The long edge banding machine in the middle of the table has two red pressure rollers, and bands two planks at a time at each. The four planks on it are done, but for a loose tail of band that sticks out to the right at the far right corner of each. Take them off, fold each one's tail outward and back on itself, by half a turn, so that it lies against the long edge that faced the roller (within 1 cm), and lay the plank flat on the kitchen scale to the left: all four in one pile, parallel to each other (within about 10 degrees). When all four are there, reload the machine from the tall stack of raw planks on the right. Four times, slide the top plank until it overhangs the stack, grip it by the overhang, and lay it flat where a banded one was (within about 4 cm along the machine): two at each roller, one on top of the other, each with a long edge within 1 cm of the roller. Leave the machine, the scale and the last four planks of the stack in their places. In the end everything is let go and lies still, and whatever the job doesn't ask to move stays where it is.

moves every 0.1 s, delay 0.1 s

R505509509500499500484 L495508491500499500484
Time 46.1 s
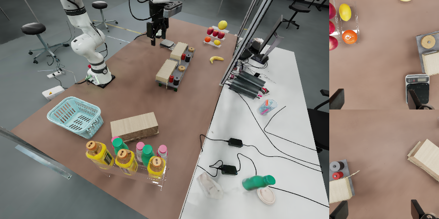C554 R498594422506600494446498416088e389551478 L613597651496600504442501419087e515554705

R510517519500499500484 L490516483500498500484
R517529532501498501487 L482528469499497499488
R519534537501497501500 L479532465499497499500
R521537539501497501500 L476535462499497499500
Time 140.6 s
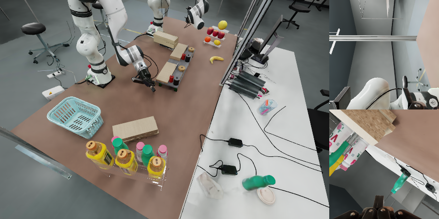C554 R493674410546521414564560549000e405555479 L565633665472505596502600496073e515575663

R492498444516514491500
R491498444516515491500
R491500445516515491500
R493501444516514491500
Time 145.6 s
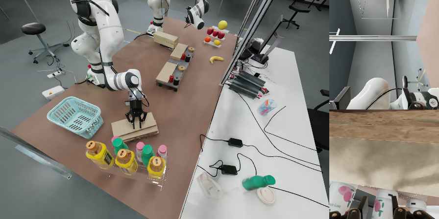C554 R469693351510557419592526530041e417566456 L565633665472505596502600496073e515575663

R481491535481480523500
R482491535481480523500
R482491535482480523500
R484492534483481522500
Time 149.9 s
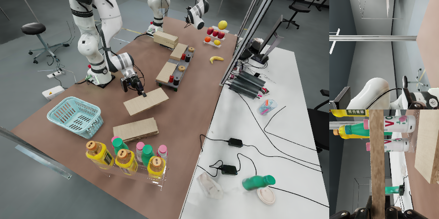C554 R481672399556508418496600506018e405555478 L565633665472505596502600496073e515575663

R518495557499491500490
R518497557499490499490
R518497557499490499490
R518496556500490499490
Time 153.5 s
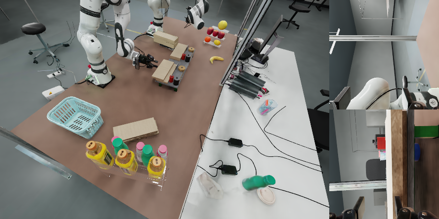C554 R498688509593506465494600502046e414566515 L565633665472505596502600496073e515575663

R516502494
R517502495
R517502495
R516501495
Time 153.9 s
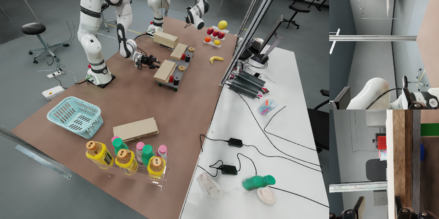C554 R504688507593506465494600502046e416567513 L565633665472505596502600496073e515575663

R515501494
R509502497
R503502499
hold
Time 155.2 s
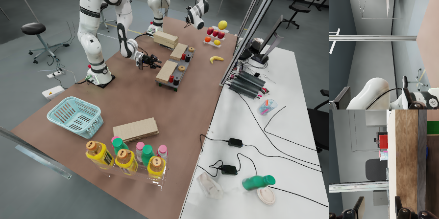C554 R504685507593507465494600503046e414564511 L565633665472505596502600496073e515575663

R485460503
R488471502
R493488502
R496497502
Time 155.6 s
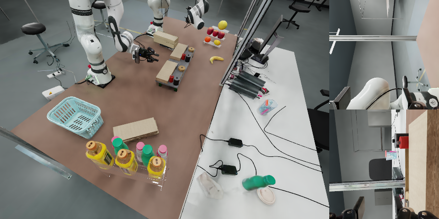C554 R498671509593507465494600503046e400556503 L565633665472505596502600496073e515575663

R498502500
hold
hold
hold
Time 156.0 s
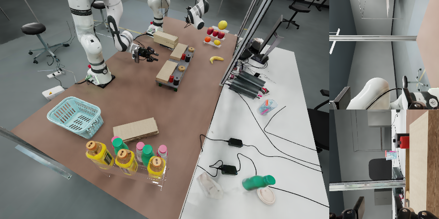C554 R498671509593507465494600502046e399555503 L565633665472505596502600496073e515575663

hold
hold
hold
hold
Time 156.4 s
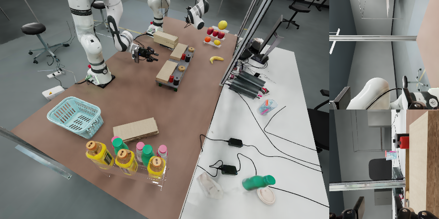C554 R498671509593507465494600502046e399555503 L565633665472505596502600496073e515575663

hold
hold
hold
hold
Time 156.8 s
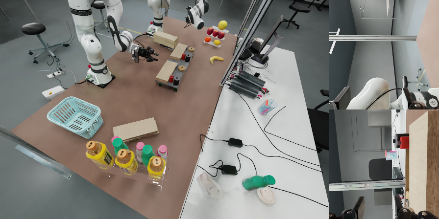C554 R498671509593507465494600502046e399555503 L565633665472505596502600496073e515575663

hold
hold
hold
hold
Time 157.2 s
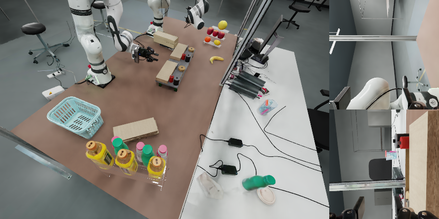C554 R498671509593507465494600502046e399555503 L565633665472505596502600496073e515575663

done
